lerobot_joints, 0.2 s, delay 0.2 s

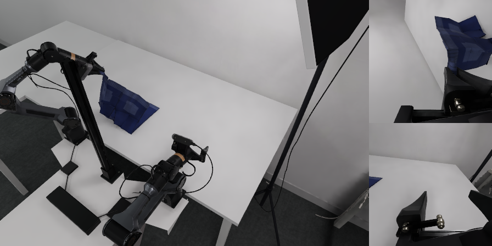R joints 0 1 1 2 20 -6, 179 -289 144, 94 2 -33, 5 -99 11, 100. L joints -30 39 -61 3 67 99, 174 217 323, 68 -32 -65, -48 47 -74, 12. Camera -423 -622 1002, 58 37 -73, 55 -83 1
{"right_j1.pos": 0.3, "right_j2.pos": 0.8, "right_j3.pos": 0.7, "right_j4.pos": 2.3, "right_j5.pos": 20.4, "right_j6.pos": -6.1, "right_grip.pos": 100, "left_j1.pos": -29.6, "left_j2.pos": 39.0, "left_j3.pos": -61.2, "left_j4.pos": 3.4, "left_j5.pos": 66.5, "left_j6.pos": 98.8, "left_grip.pos": 12}

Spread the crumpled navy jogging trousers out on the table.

{"right_j1.pos": 0.3, "right_j2.pos": 0.8, "right_j3.pos": 0.7, "right_j4.pos": 2.3, "right_j5.pos": 20.4, "right_j6.pos": -6.1, "right_grip.pos": 100, "left_j1.pos": -28.2, "left_j2.pos": 39.6, "left_j3.pos": -61.2, "left_j4.pos": 1.2, "left_j5.pos": 67.3, "left_j6.pos": 100.9, "left_grip.pos": 0}
